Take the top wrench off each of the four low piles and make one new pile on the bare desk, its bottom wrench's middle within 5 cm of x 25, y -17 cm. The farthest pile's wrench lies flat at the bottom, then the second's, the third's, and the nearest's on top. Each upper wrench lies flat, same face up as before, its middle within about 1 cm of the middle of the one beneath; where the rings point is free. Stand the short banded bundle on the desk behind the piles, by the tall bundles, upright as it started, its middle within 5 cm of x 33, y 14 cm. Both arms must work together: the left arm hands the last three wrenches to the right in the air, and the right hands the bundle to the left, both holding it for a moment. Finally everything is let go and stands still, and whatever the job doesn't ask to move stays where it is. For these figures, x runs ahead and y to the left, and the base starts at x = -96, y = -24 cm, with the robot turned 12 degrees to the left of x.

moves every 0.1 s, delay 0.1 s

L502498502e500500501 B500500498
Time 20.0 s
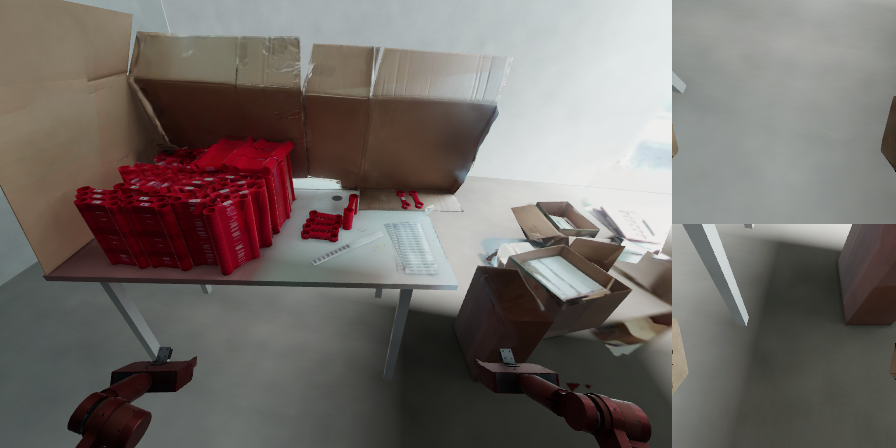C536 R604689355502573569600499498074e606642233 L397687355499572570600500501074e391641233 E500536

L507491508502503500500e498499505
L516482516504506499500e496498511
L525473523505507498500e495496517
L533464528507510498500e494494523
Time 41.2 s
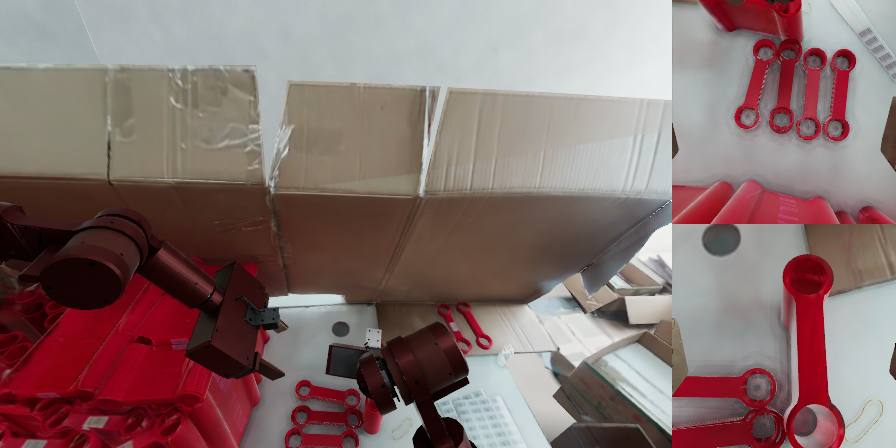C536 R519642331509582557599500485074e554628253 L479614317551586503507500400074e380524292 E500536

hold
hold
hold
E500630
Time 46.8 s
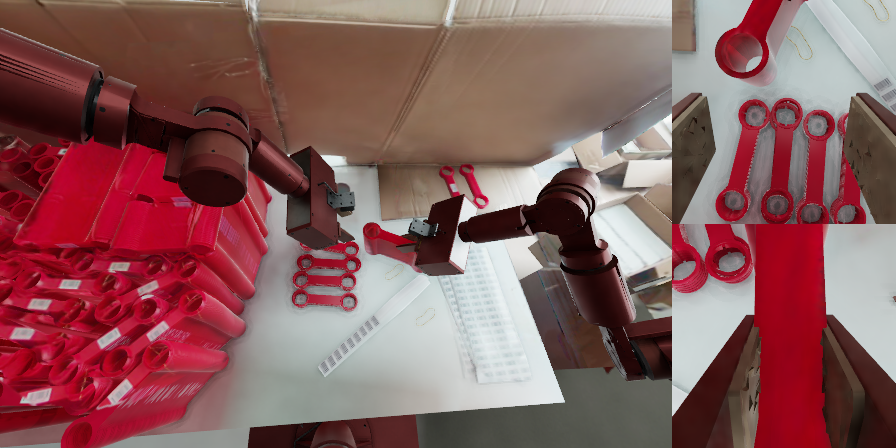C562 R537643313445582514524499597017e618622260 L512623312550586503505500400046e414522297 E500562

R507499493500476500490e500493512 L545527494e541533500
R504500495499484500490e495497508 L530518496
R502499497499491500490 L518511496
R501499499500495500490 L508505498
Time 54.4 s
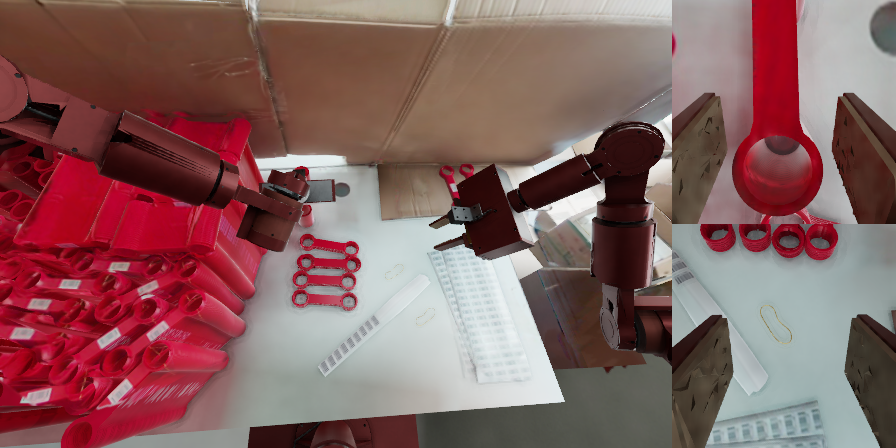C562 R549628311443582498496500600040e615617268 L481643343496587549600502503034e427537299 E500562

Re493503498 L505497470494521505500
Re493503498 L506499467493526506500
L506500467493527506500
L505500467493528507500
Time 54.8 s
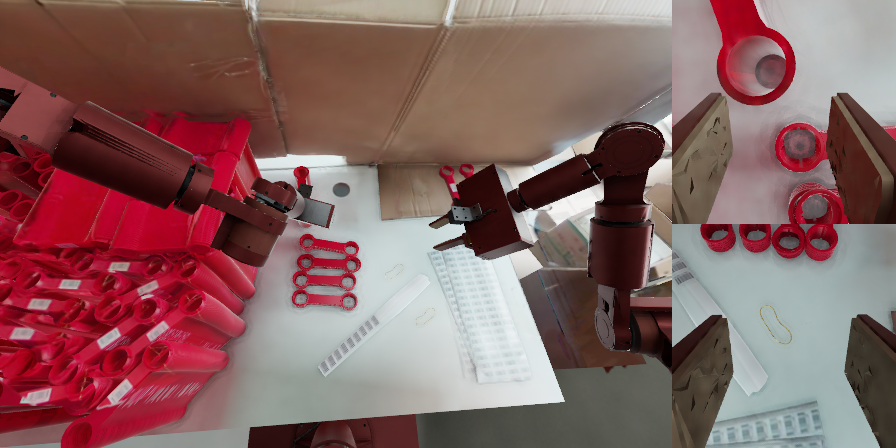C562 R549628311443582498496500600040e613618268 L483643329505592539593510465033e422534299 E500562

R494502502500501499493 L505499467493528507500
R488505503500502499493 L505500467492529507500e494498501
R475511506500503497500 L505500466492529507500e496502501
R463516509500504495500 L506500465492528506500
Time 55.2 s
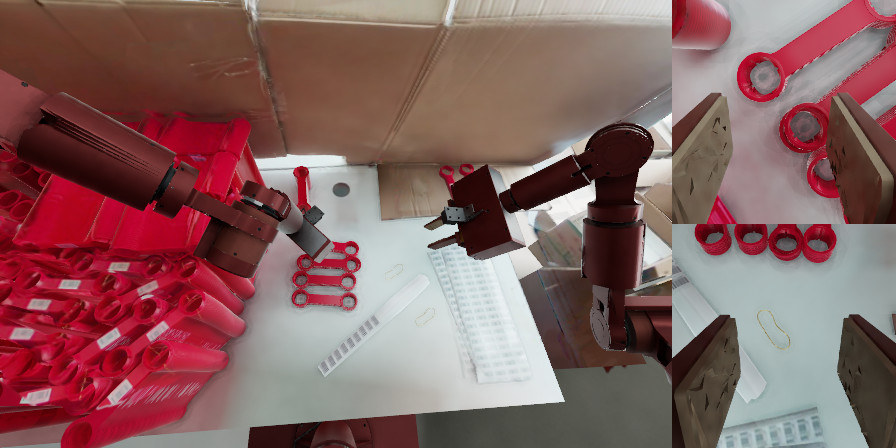C562 R544631312445584499499500600034e608618268 L485643314509596525566513426033e421531299 E500562

R452520511500504494500e457502505 L505500466492528507500
R446523512499505494500e451501504 L505500466493528507500
R443523511499506494500 L505500466493527507500
R443523512500506493500 L505500466493527507500
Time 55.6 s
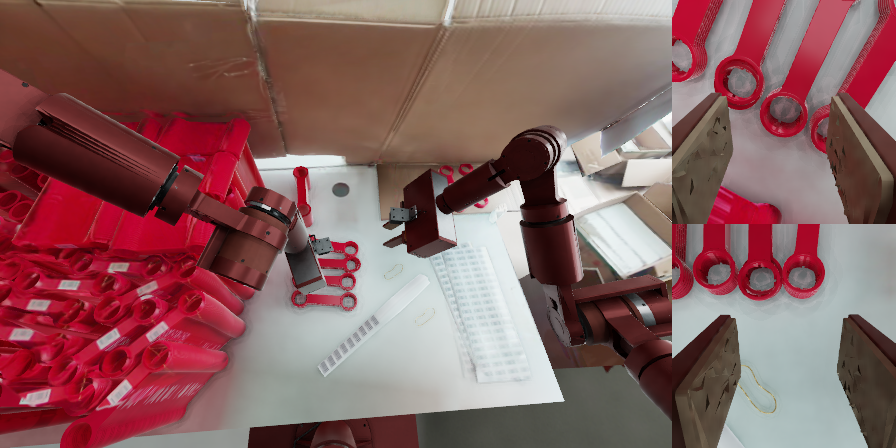C562 R519642318455589503509501600034e589617271 L488643297505600508521507402033e424533299 E500562

R445522512500505494500 L505501470494523505500e508513500
R447521511499505494500 L504501474494518504500e507515500
R462526508499504495500e462493497 L502501482496512503500
R475530504500502497500e474499491 L501500489498507502500
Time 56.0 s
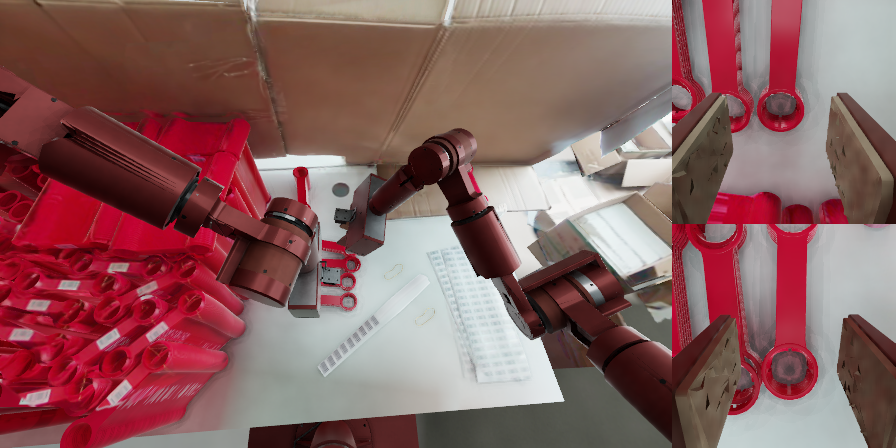C562 R500651323462592506515500599034e575614272 L489643288501600501498501400033e426536298 E500562

R487525500 L501500496499503501500
R497518499 Le497509502
R499509499 Le497508502
hold
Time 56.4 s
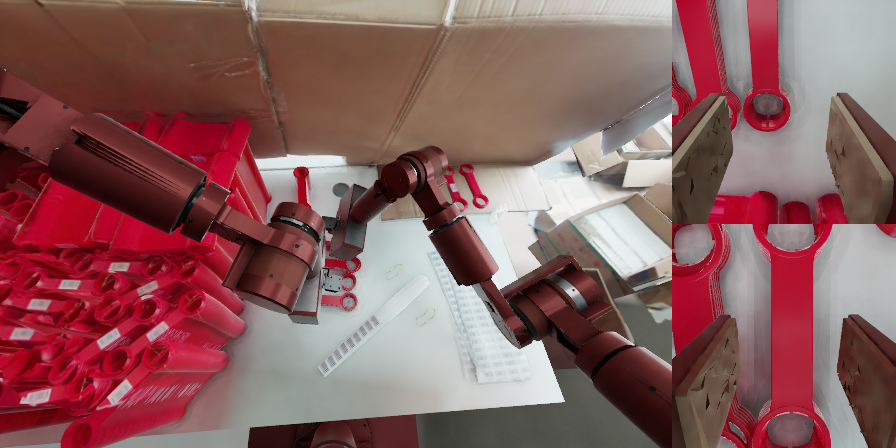C562 R497659323463593506517500599034e571615270 L489643287499600500494500400033e427537298 E500562

hold
hold
R500506501
R500513503
R500514502
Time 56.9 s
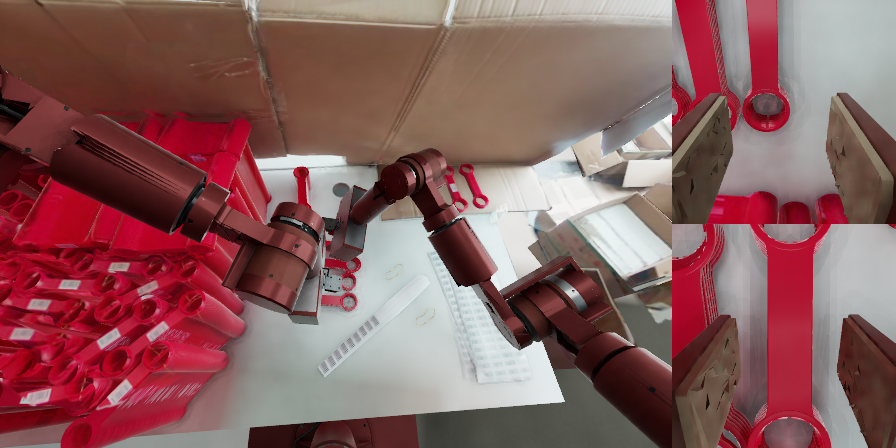C562 R497663324463593506517500599034e571615269 L489643287499600500494500400033e427538298 E500562

R500511500
R500506500500500500492
R499501500500500500492
hold
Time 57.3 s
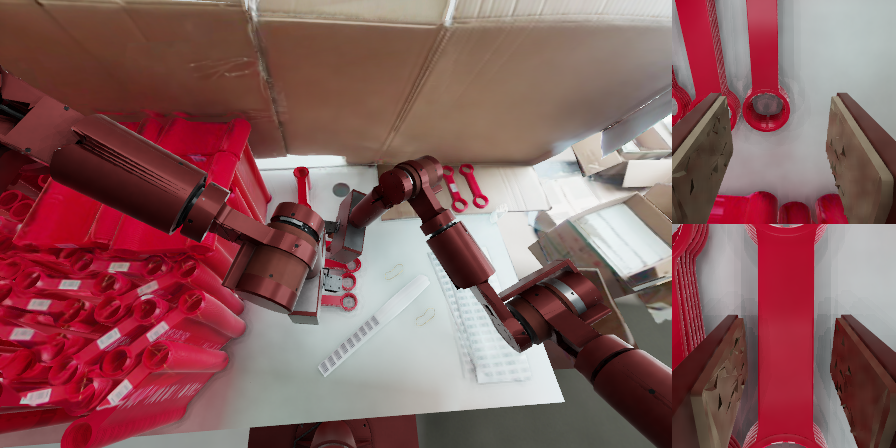C562 R497665324463593506517500599028e571616269 L489643287499600500494500400033e427538298 E500562

hold
hold
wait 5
R500500500500500500473
R501500500500500500473
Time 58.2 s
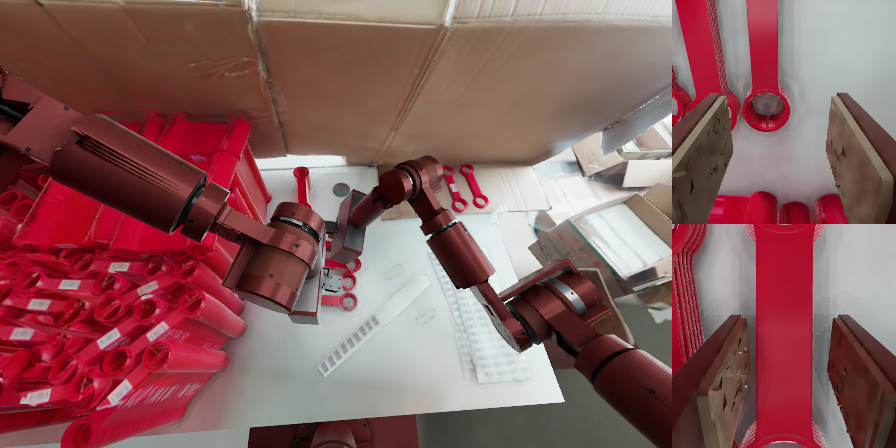C562 R497665324463593506517500599019e571616269 L489643287499600500494500400033e427538298 E500562

R500500500500500500481
R500500500500500500481
R500500500500500500481
R500494500
R500487500
R502479500
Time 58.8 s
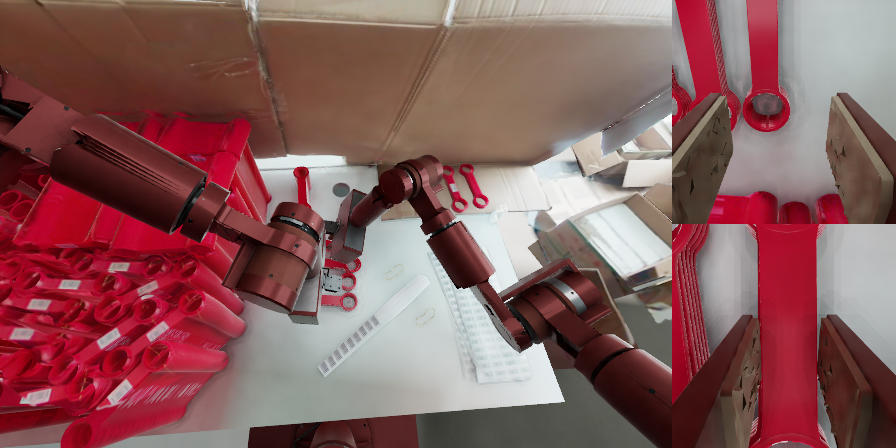C562 R498662324463593506517500599019e571615270 L489643287499600500494500400033e427538299 E500562

R504474500
R516483502500498500490 Le497508502
R527494503500495500490 Le496510502
R542501504500493500490
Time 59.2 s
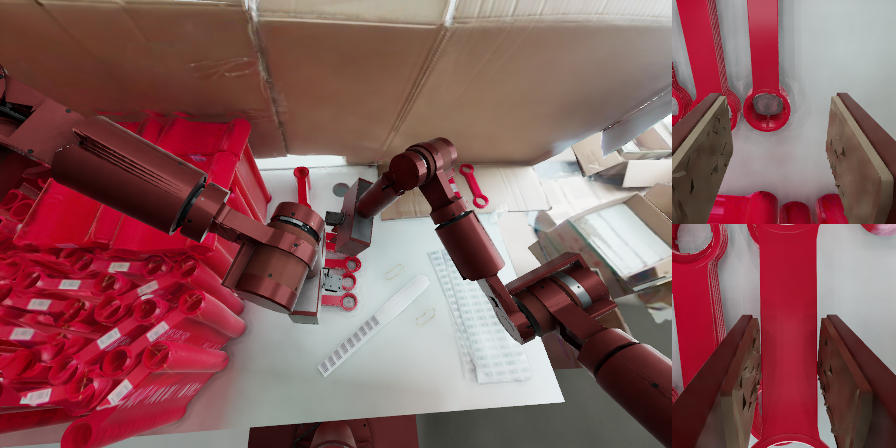C562 R503655325463593505513500599019e575615271 L489643287500600500494500400033e426539299 E500562

R552504505500492500490
R557505505500492500490e531508496 L501502506
R559505505500492500490e530506495 L501504512
R557506505499493500490 L503509525
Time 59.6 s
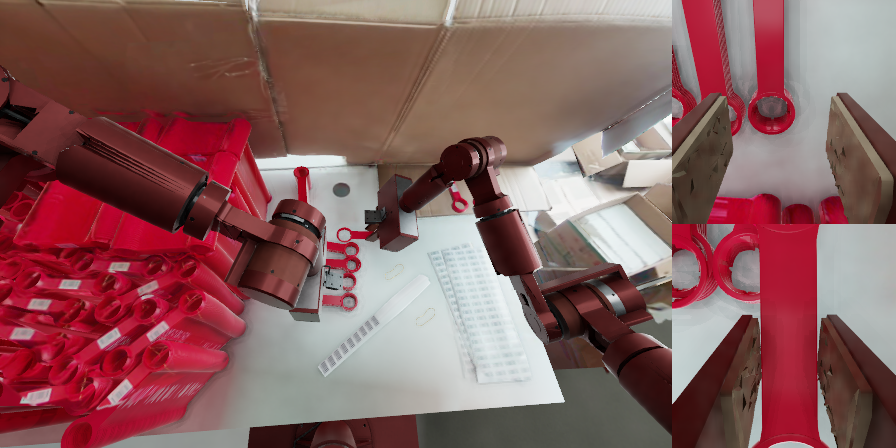C562 R527657327462593500499500600019e589617271 L490644289500600500494500400033e426542299 E500562

R555506505499492500490 L505514537e498524502
R541513504500494500490 L505516542e501527501
R530521503500497500490 L504517543
R515519501 L503523530
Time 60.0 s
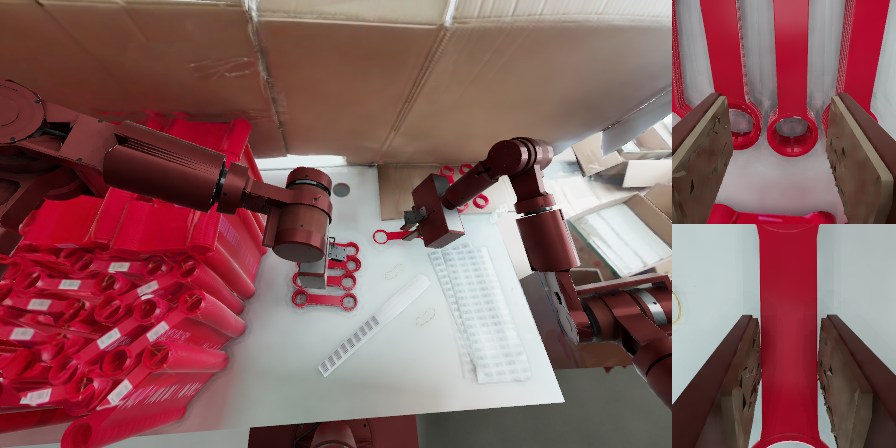C562 R546663329462592496489500599019e600619270 L492651309500600500495500400033e427550299 E500562

R505515500 L501528514
R501508500e494503496 L500523504
R500502500e493502498 L499518500
L499510499
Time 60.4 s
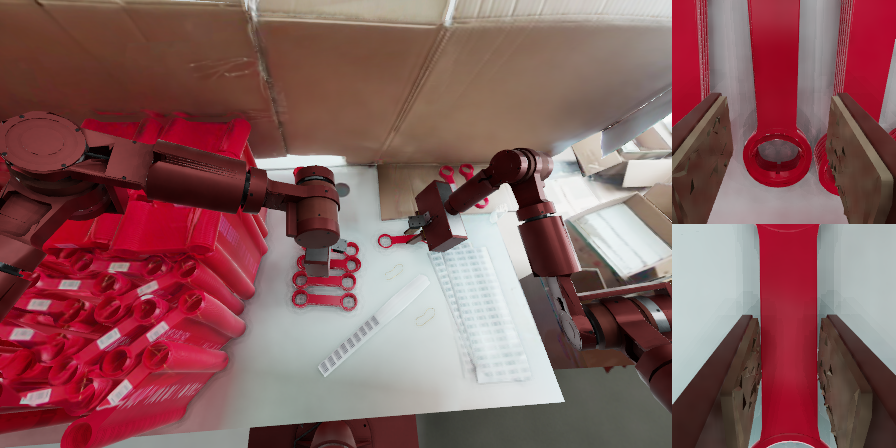C562 R547666329462592496489500599019e600620269 L492660311500600500495500400033e429556298 E500562

L499503499
hold
hold
hold
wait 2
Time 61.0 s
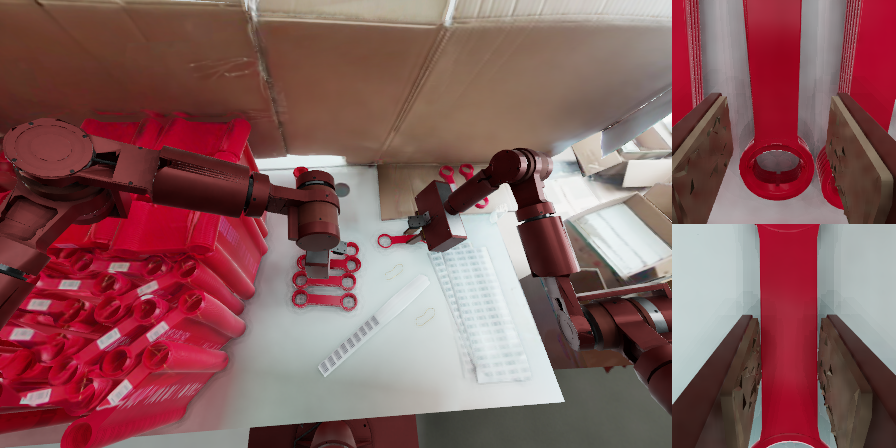C562 R547666329462592496489500599019e600620268 L492660311500600500495500400033e429558298 E500562

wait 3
R500503500 L498507501500499500500
R500507499 L497514503
R500507499 L498514502
R500505499500501499490 L499511500
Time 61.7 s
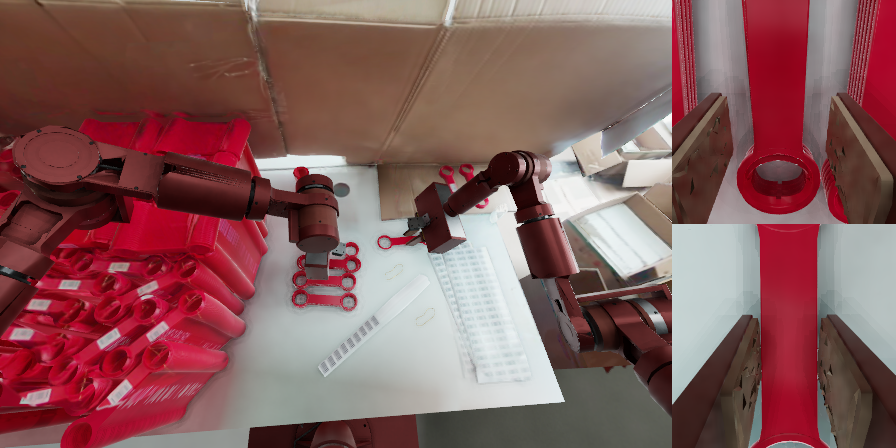C562 R547668328462592496489500599019e600620268 L492664312500600500496500400033e429560298 E500562

R500503500 L499506500500499500493
R500502500 L500501500500499500493
Le498506500
Le497506500
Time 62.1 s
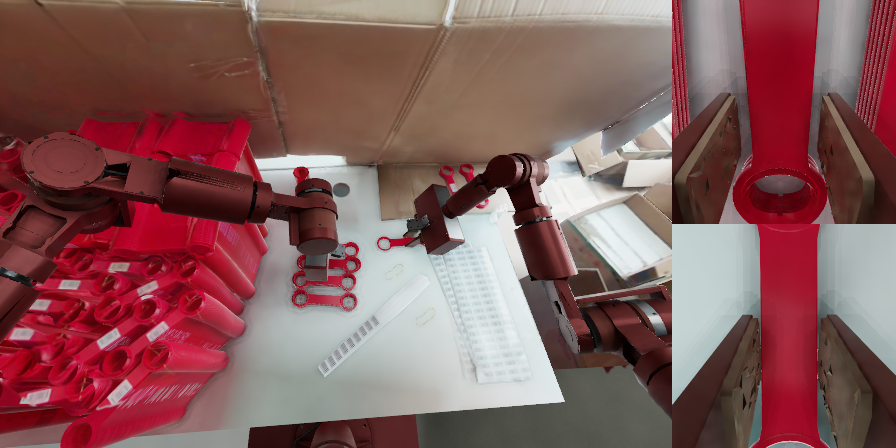C562 R547669328463593496490500599019e600620267 L492666312500600500496500400026e429562297 E500562

hold
hold
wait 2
L499501500
L499502500
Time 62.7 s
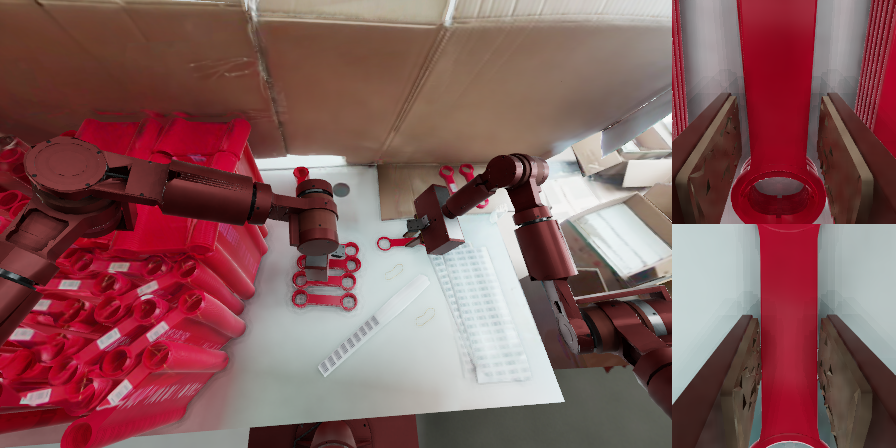C562 R547669328463593496490500599019e600620267 L491666312500600500496500400026e429563297 E500562

hold
hold
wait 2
R500500500500500500515 L500500500500500500473
R500500500500500500515 L500500500500500500473
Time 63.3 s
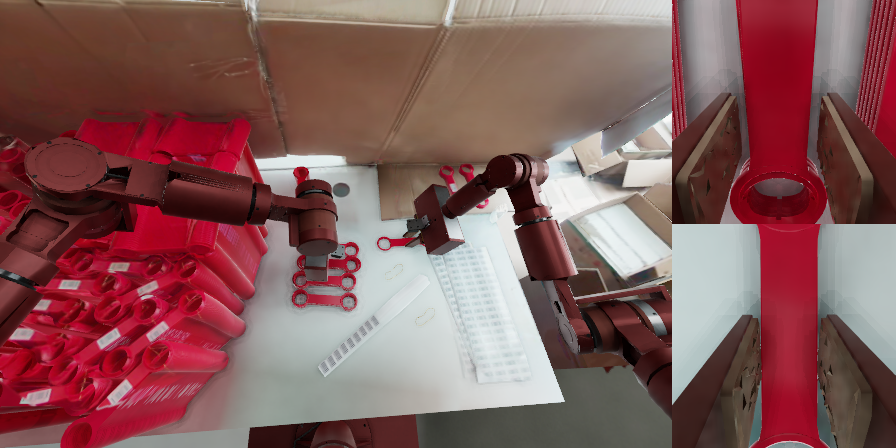C562 R547669328463593496490500599027e600620267 L491666312500600500496500400019e429563297 E500562

R500500500500500500506 L500500500500500500481
L500500500500500500481
L500500500500500500481
hold
R500494500 L500496500
R501487500 L500492500
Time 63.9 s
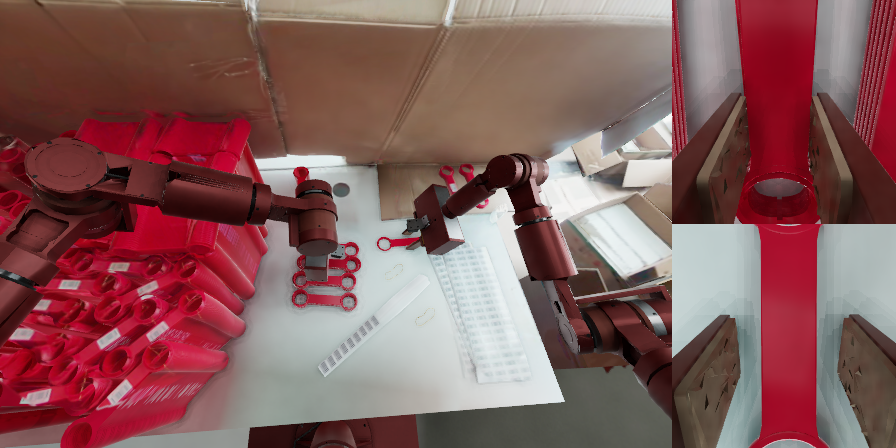C562 R547669328463593496490500600035e600620268 L491666312500600500496500400019e428562298 E500562

R500477499 L500485500
R499470499500500502500 L500479501
R487476494500501506500 L500482501
R475485489500502510500 L500488501
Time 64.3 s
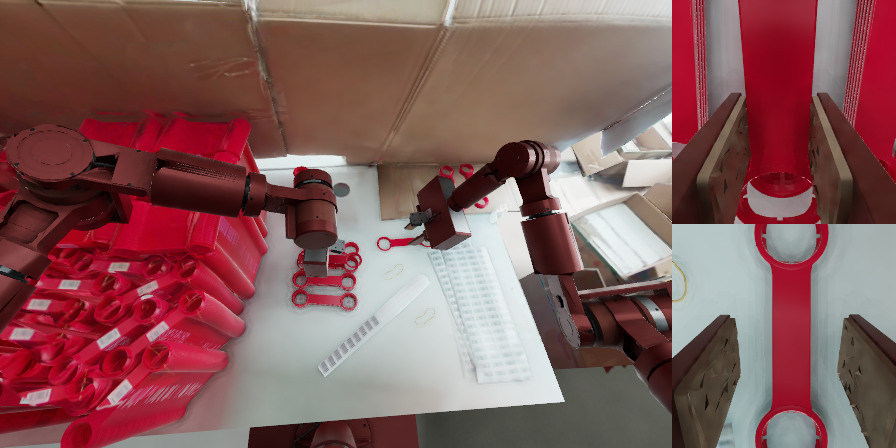C562 R545658328459591497491500600035e598620268 L491659312500600500496500400019e427559298 E500562

R463489484500503514500 L500495501
R455489481499505516500e479515474
R453489479499505517500e476515471 Le498507500
R452489478499504518500 Le498508500
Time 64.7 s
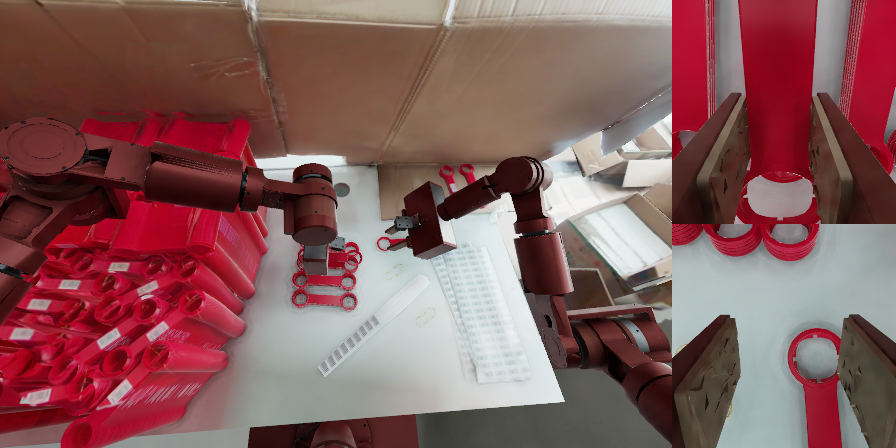C562 R524653318436577499498499600035e591625258 L491658312500600500496500400019e427558299 E500562

R459492480499503515500
R465493483499503513500
R476494489499503509500
R486497493500502505500
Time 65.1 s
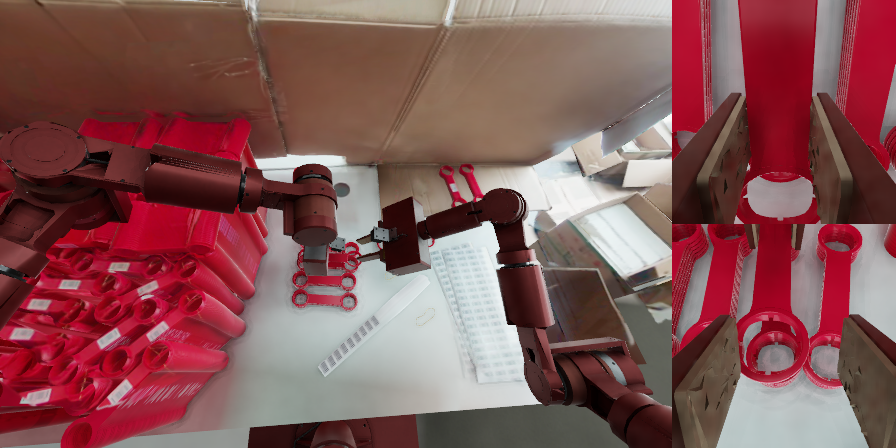C562 R511650312424566502503501600035e585629249 L491658312500600500496500400019e426559299 E500562

R493499497
R498500499
hold
hold
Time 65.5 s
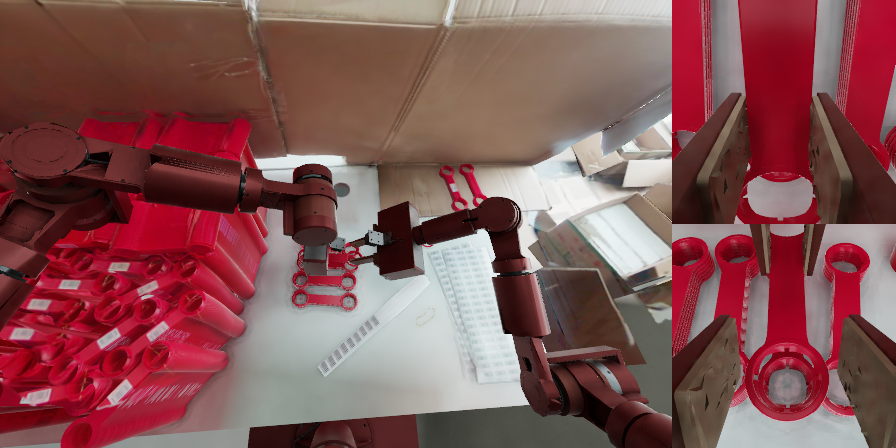C562 R510650311424565502503501600035e584629247 L491658312500600500496500400019e428556298 E500562

Le507486500
Le513472499
L500499501e517469497
Le519469495
L498499503e523467492
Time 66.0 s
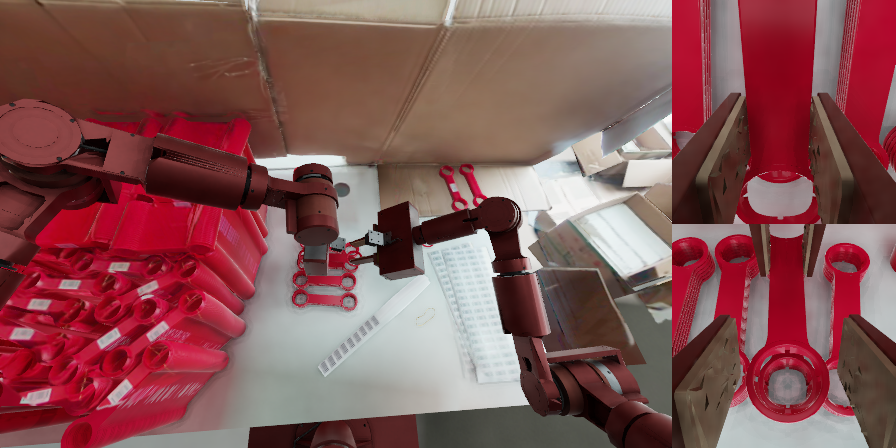C562 R510650311424565502503501600035e584629247 L492658311500600499496499400020e431550298 E500562

L498500504e523468491
L498499504
L498499504
L499500504
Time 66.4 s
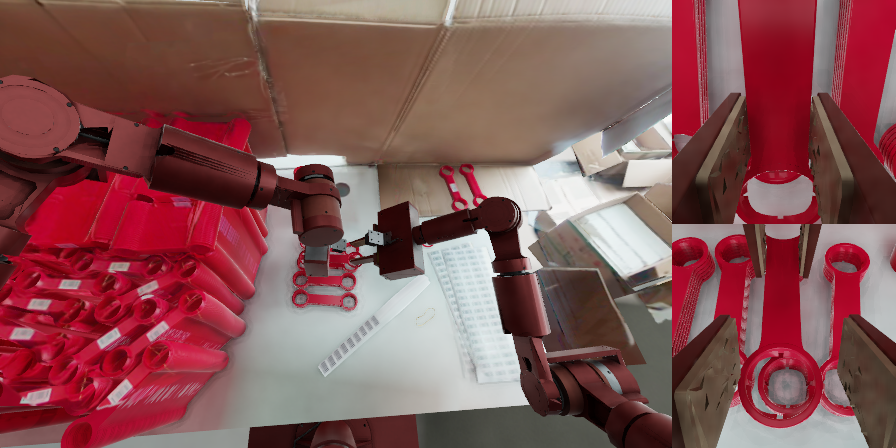C562 R510650311424565502503501600035e584629247 L491658312500600499496499400020e436544296 E500562

L499500503
hold
hold
hold
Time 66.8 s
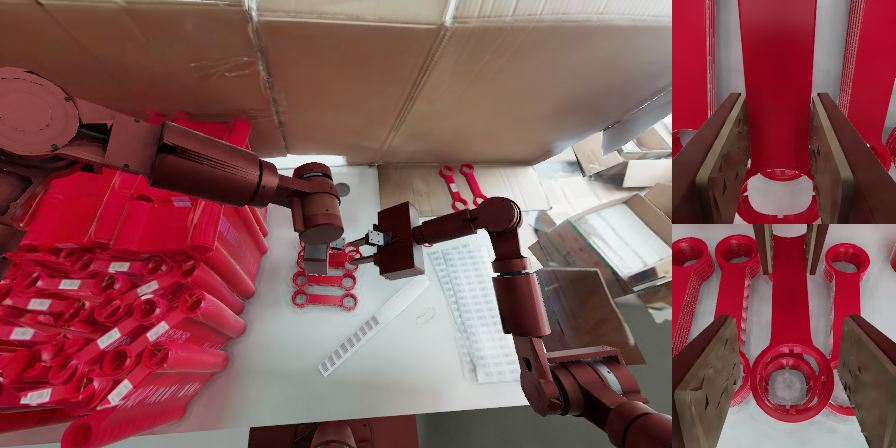C562 R510650311424565502503501600035e584629246 L491657312500600500497500400020e437542296 E500562

hold
hold
hold
hold
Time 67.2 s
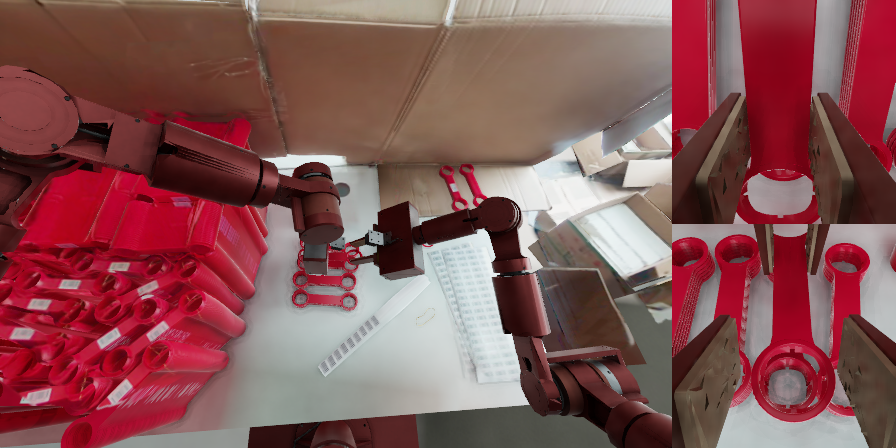C562 R510650311424565502503501600035e584629246 L491658312500600500497500400020e437542296 E500562

R496503500
R492506501
R486511501
R482515500
R485512499
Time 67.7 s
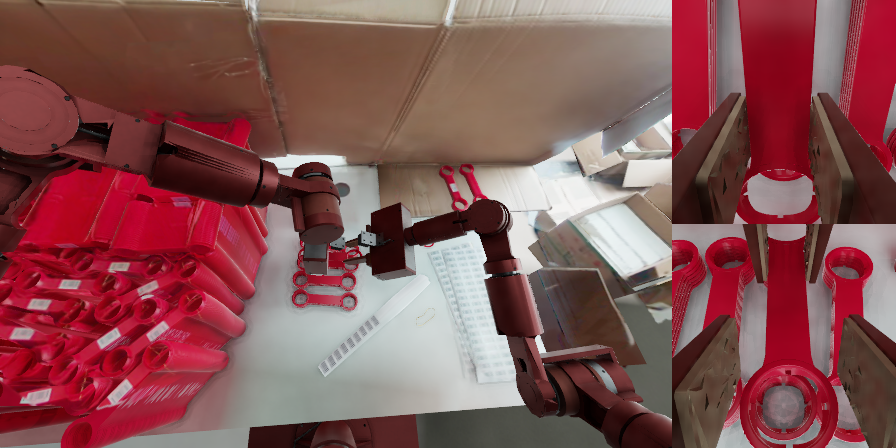C562 R504654312423564503503500600034e582629246 L491657312500600500497500400020e437542296 E500562

R489508500
R495504500500500500465
R499501500500500500465
R500500500500500500481
